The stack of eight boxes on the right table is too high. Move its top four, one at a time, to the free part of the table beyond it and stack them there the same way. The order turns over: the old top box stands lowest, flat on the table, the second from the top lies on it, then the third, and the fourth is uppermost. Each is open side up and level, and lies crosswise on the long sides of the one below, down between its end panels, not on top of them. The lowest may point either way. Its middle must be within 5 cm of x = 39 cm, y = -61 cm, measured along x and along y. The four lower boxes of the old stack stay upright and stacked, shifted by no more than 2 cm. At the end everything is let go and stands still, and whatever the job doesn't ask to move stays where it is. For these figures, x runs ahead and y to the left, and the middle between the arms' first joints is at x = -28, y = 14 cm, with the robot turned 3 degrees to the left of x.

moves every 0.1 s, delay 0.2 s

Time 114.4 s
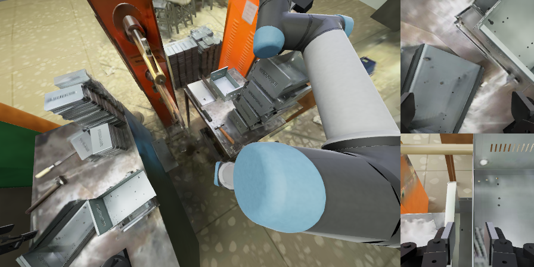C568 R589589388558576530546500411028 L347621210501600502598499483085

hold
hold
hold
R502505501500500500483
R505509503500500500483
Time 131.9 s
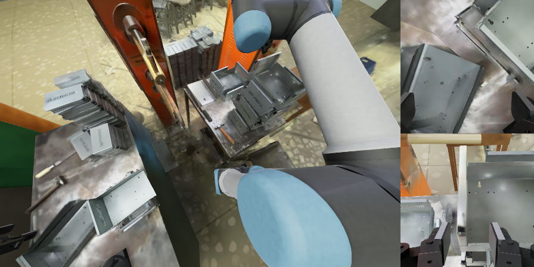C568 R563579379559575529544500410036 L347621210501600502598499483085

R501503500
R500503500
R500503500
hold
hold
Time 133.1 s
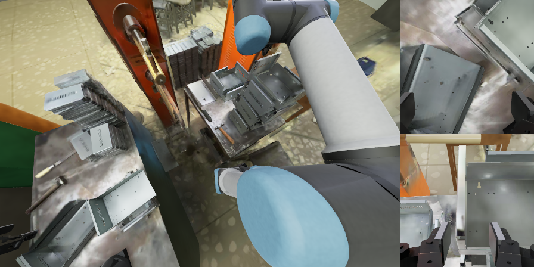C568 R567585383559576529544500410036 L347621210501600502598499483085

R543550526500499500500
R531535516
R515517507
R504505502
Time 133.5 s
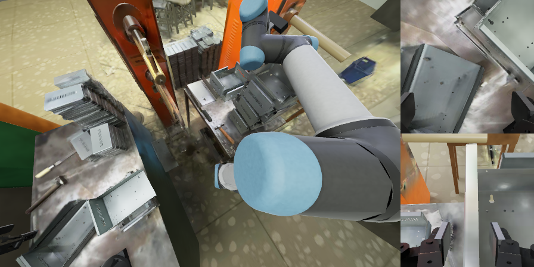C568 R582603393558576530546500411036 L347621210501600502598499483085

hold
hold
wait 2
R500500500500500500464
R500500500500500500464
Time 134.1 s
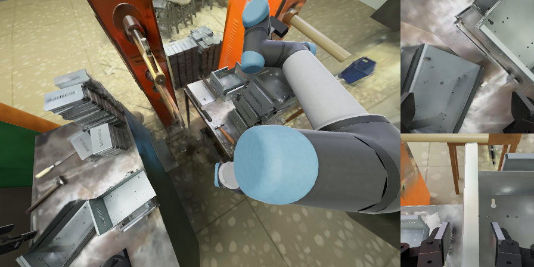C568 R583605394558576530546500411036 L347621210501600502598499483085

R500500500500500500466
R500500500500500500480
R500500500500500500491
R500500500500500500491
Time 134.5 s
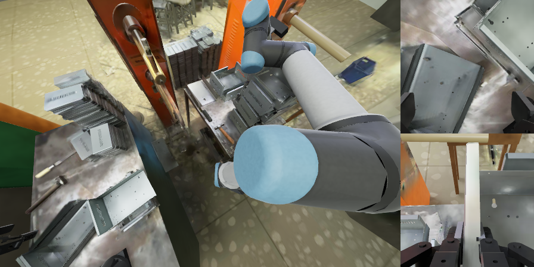C568 R583605394558576530546500411010 L347621210501600502598499483085

R500500500500500500491
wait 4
R500494500
R500488500
R500483500
R500481500
R500479500
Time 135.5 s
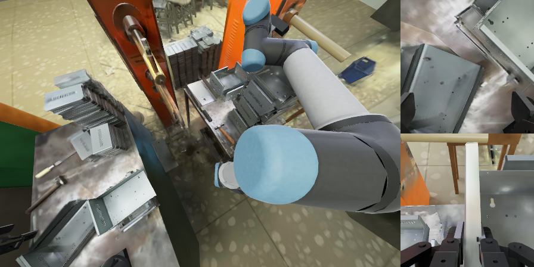C568 R583602394558576529546499411010 L347621210501600502598499483085

R500484500
R500490499
R500494499
R500494499
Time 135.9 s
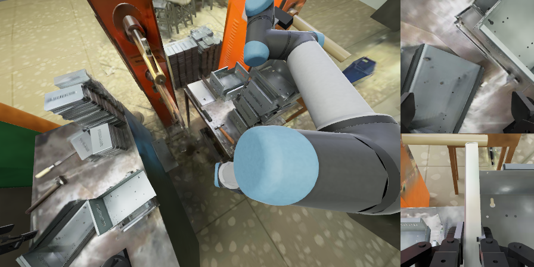C568 R583599394558576529546499411010 L347621210501600502598499483085

R500495499
R500495499
R500496499
R500498500
hold
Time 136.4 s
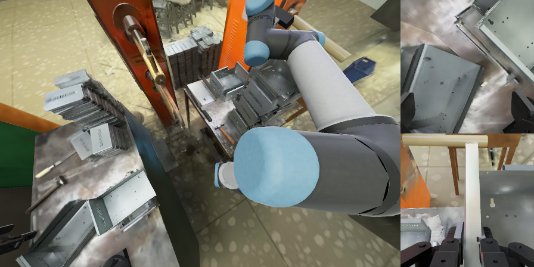C568 R583597394558576530546500411010 L347621210501600502598499483085

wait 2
R499499503
R495496513
R490493528
R484492542
R478493553
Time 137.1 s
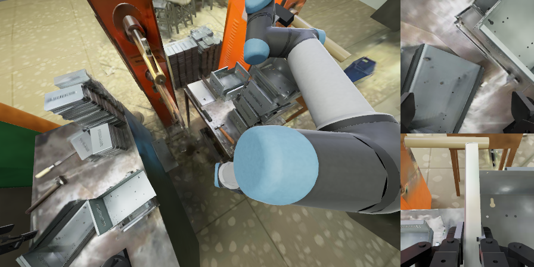C568 R582596398558575530546500411010 L347621210501600502598499483085

R471495560
R466498565498500500491
R461502565
R458506563
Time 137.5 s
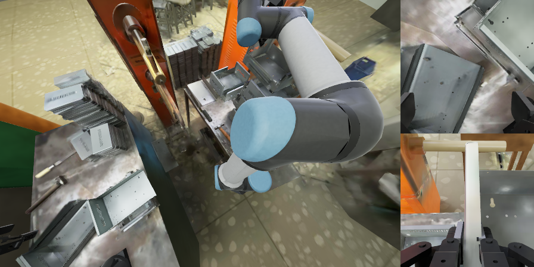C568 R573592418558576530546500411010 L347621210501600502598499483085

R456511558
R457515551
R459517543
R464517534499500499490
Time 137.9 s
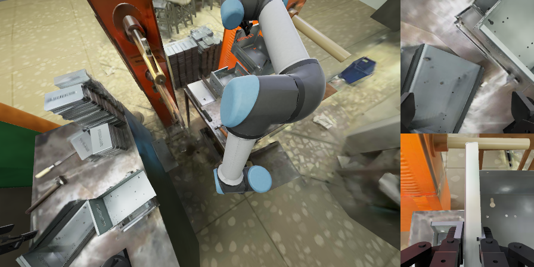C568 R557594439558576529546499411010 L347621210501600502598499483085

R472515525
R482512515
R492507507
R498505502
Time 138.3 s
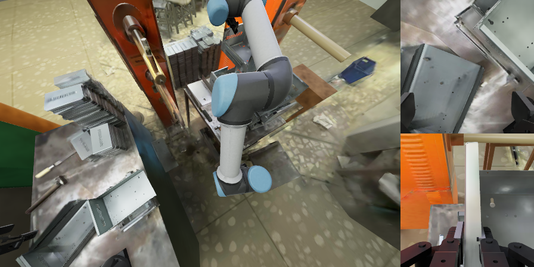C568 R547598449559575529546499411010 L347621210501600502598499483085

R500504501
R500504501
R500504501
R500504500
R500503500
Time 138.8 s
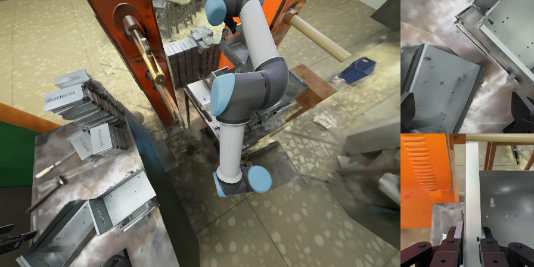C568 R546599450559575529546499411010 L347621210501600502598499483085

hold
hold
hold
hold
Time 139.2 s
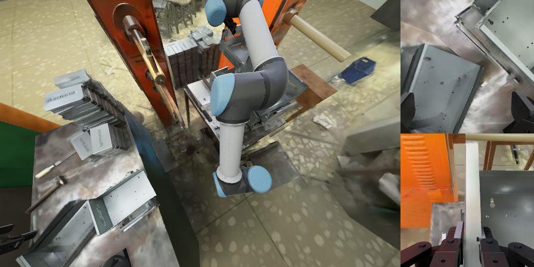C568 R546600450559576529546498411010 L347621210501600502598499483085

R495521510
R485567530500499500490
R476610544500498500490
R478606538
R488559518
R496518505
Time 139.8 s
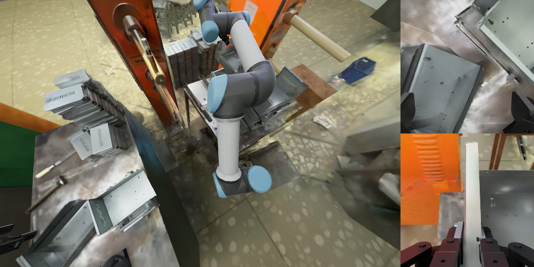C568 R540629462558575530547498412010 L347621210501600502598499483085

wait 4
R500505500
R500511500
R500514500
R500514500
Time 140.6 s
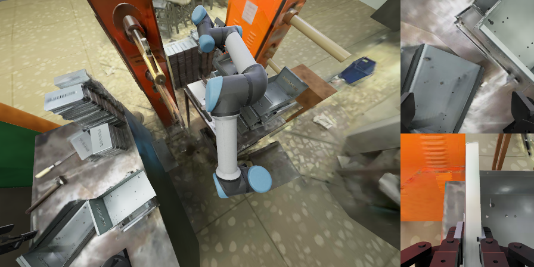C568 R539635463558576530547498412010 L347621210501600502598499483085

R500513500
R500513500
R500511500
R500510500
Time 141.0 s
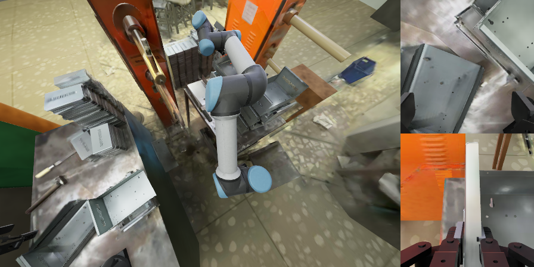C568 R539639463558575530547499412010 L347621210501600502598499483085

R500510500
R500510500
R500509500
R500508500
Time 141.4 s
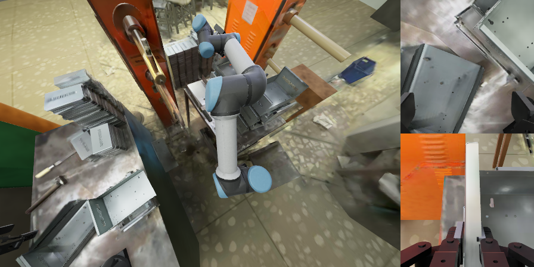C568 R539642463558575530547499412010 L347621210501600502598499483085

R500508500
R500508500
R500507500
R500506500
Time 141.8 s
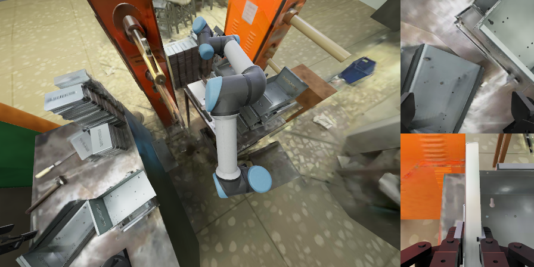C568 R539644463558575530547499412010 L347621210501600502598499483085

R500506500
R500506500
R500506500
R500505500
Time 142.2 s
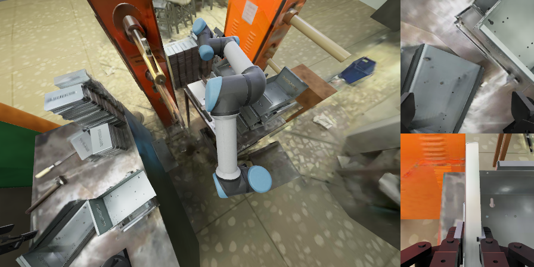C568 R539646463558575530547499412010 L347621210501600502598499483085

R500505500
R500505500
R500505500
R500505500
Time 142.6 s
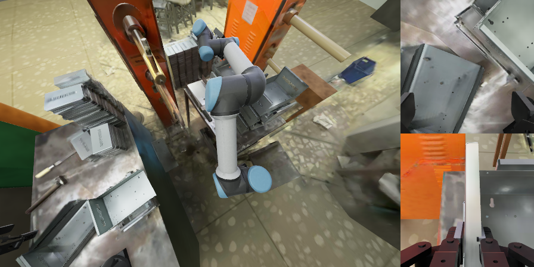C568 R539647463558575530547499412010 L347621210501600502598499483085

R500505500
R500506500
R500505500
R500505500
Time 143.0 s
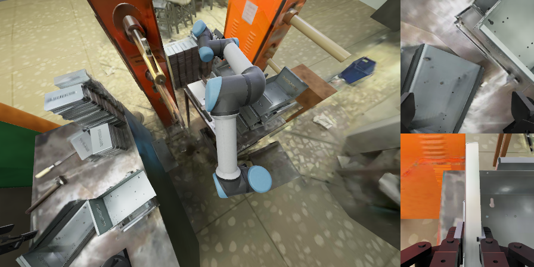C568 R539647463558575530547499412010 L347621210501600502598499483085

R500504500
R500503500
R500502500
R500502500
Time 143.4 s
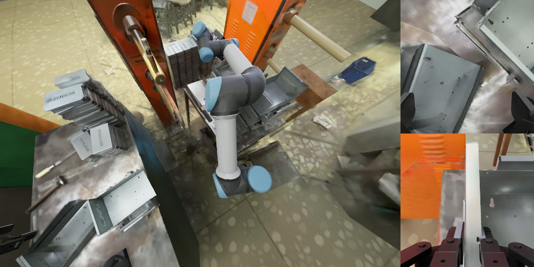C568 R539648463558575530547499412010 L347621210501600502598499483085

hold
hold
R500500500500499500518
R500500500500499500518
R500499500500499500518
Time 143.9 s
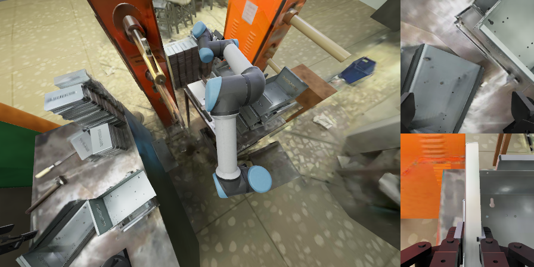C568 R539649463558575530547498412010 L347621210501600502598499483085

R500497500500500500509
R499492499
R498486499
R497482498
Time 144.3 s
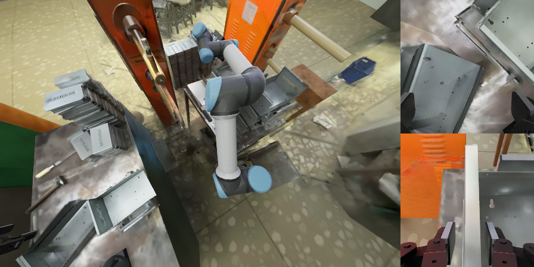C568 R539648463558575530548498412028 L347621210501600502598499483085

R497481499
R497481498
R497481499
R497481498
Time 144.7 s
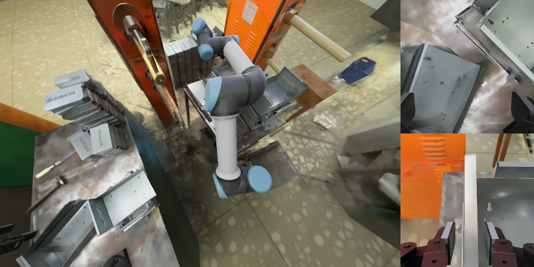C568 R538643463558575530548498412028 L347621210501600502598499483085

R497484499
R498490499
R499495500
R499497500
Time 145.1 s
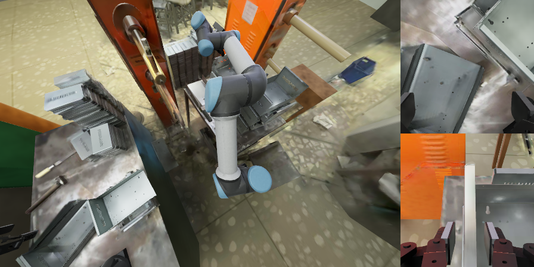C568 R537638462558575530548498412028 L347621210501600502598499483085

R499497500
R500497500
hold
hold
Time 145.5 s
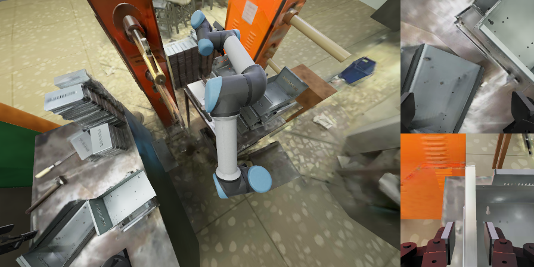C568 R537637462558575530548498412028 L347621210501600502598499483085

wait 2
R502498498
R510493494
R521486486
R534480477500501501500
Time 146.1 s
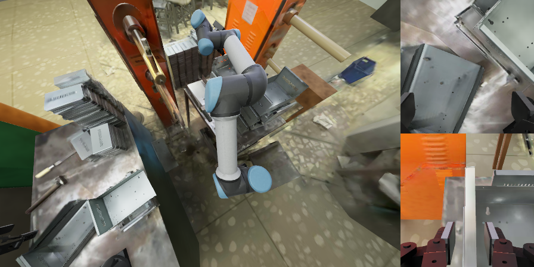C568 R538636461558575530548498412028 L347621210501600502598499483085

R542475467
R549472458
R553472449
R555474440500501501500
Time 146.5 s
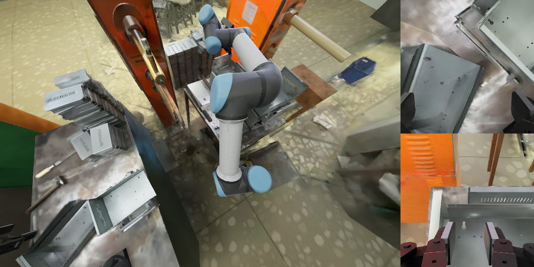C568 R551628451558576530547499412028 L347621210501600502598499483085

R554477432
R552481426
R548486422
R542493421500501500500
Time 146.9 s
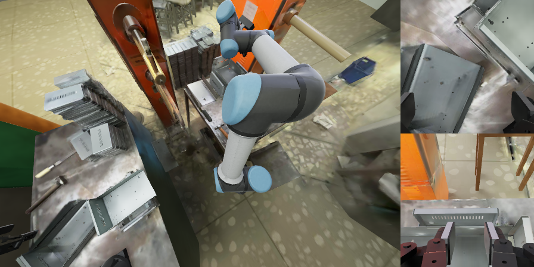C568 R570619427558576529546499411028 L347621210501600502598499483085

R535498422
R529503428501501499500
R523506435
R518508446
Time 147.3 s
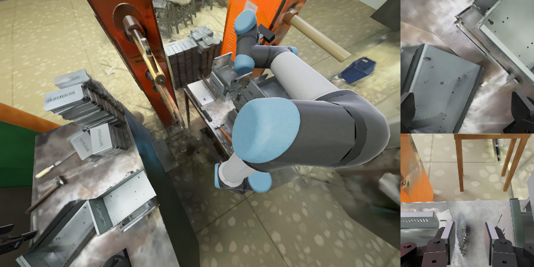C568 R584617399558576529546500411028 L347621210501600502598499483085

R512507459
R507506475
R503504489
R501503497
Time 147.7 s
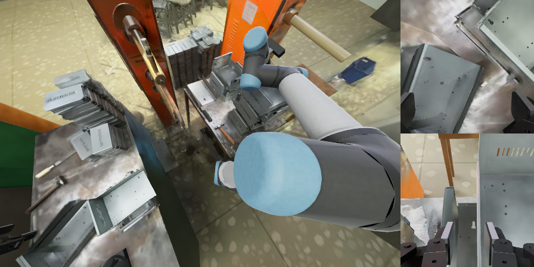C568 R588619383559575530545500411028 L347621210501600502598499483085

R501502499
R501502499
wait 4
R502505502500500500483
R505509503500499500483
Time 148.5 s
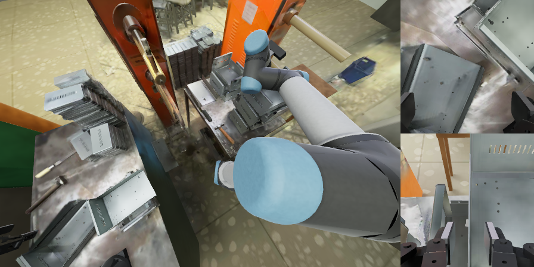C568 R589619382559575530545500411028 L347621210501600502598499483085

R506511503500499500484
R506510502
R504510502
R503510502
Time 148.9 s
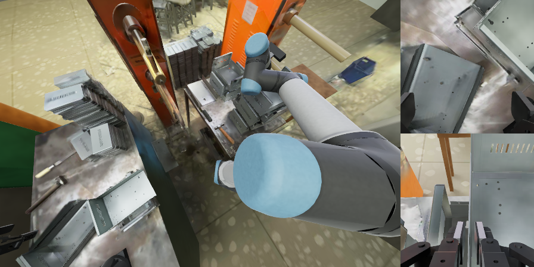C568 R590622383558575530546500411011 L347621210501600502598499483085

R502510502
R502508501
R502508501
R502507501
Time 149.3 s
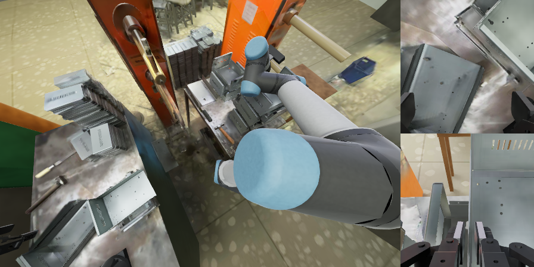C568 R591625383558575530546500411011 L347621210501600502598499483085

R501507501
R501507501
R501507501
R501506501
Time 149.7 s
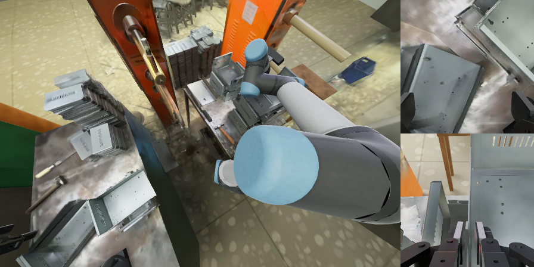C568 R592626384558575530546500411011 L347621210501600502598499483085

R501505501
R501505500
R501505500
R500504500
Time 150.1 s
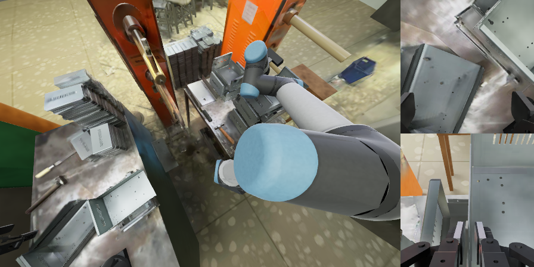C568 R592628384558575530546500411011 L347621210501600502598499483085

R500504501
R500504501
R500505501
R500505500
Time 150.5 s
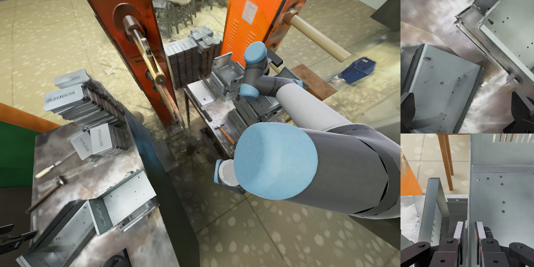C568 R592629384558575530546500411011 L347621210501600502598499483085

R500505500
R500505500
R500504501
R500505501
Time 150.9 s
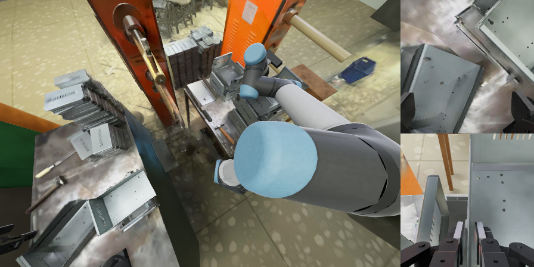C568 R592630384558575530546500411011 L347621210501600502598499483085

R501504501
R501504500
R500502500
R500502500
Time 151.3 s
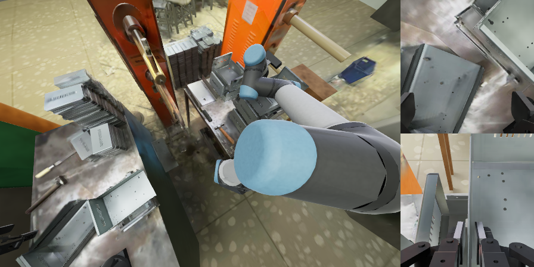C568 R592631384558575530546500411011 L347621210501600502598499483085

hold
hold
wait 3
R500500501500500500489
R500500501500500500489
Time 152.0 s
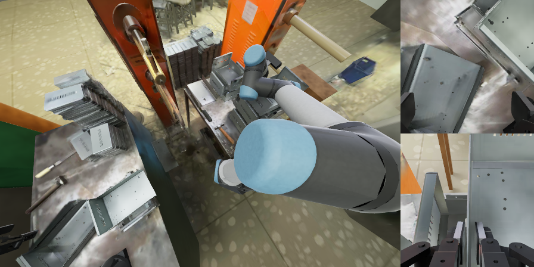C568 R593631384558575530546500411011 L347621210501600502598499483085

R500500500500500500490
hold
hold
hold
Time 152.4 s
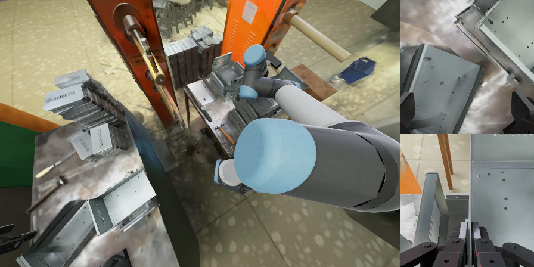C568 R593631384558575530546500411003 L347621210501600502598499483085

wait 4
R499494500
R499488500
R500482500
R500481500
R500480501
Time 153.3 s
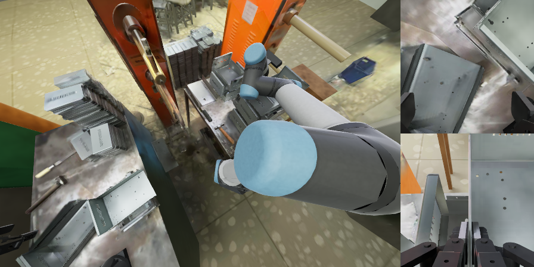C568 R592629384558576530546499411003 L347621210501600502598499483085

R500479501
R501478501
R501478501
R501479501
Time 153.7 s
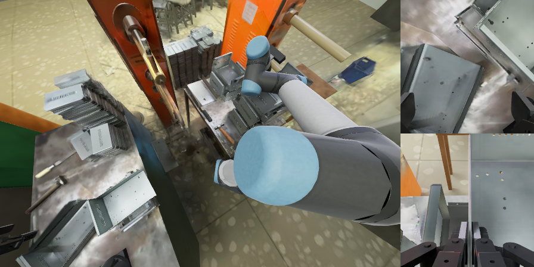C568 R592623384558576529546499411003 L347621210501600502598499483085

R501478501
R501478501
R501478501
R501478501
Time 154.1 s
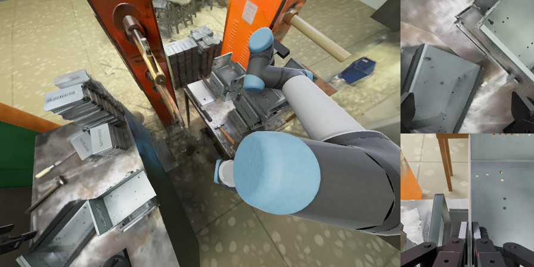C568 R592617384558576530546499411003 L347621210501600502598499483085

R501478501
R501484501
R501490501
R501494501
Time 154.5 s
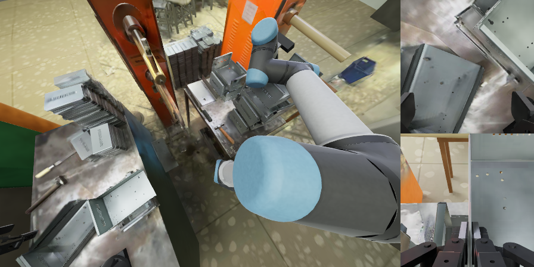C568 R592612384558576530546499411003 L347621210501600502598499483085

R501495501
R501495501
R501495501
R501496500
R500498500
